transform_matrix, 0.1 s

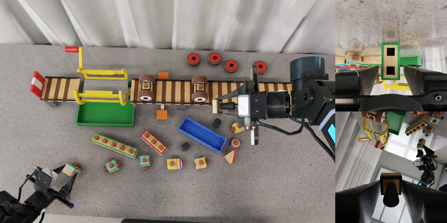R 348 -115 311, 15 90 -42, -94 -1 -35, 31. L 230 324 46, 75 -45 -49, 51 86 0, 45. Camera 150 3 845, 33 1 -94, -1 -100 -1
right matrix: 0.319 -0.937 0.145 0.348 -0.442 -0.012 0.897 -0.115 -0.838 -0.350 -0.418 0.311; gripper: 0.031
left matrix: -0.424 0.514 0.746 0.230 0.249 0.858 -0.450 0.324 -0.871 -0.005 -0.491 0.046; gripper: 0.045

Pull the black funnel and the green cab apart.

right matrix: 0.329 -0.934 0.135 0.342 -0.513 -0.057 0.857 -0.132 -0.793 -0.351 -0.498 0.290; gripper: 0.000
left matrix: -0.427 0.514 0.744 0.227 0.245 0.858 -0.452 0.326 -0.871 -0.011 -0.492 0.048; gripper: 0.047
